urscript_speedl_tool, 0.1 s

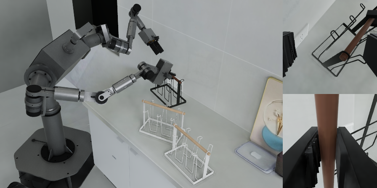R 185 998 1654, 61 55 57, -49 83 -27, 14. L 113 929 1842, 57 67 -47, -37 -30 -88, 72. Camera 1213, 0 56 83, 100 0 0

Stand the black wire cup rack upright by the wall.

speedl(in_tool([0.000, 0.000, 0.000, 0.00, 0.00, 0.00]), a=5) # right
rq_move(255) # right
speedl(in_tool([0.019, 0.091, 0.115, -0.33, -0.19, 1.35]), a=5) # left
rq_move(0) # left
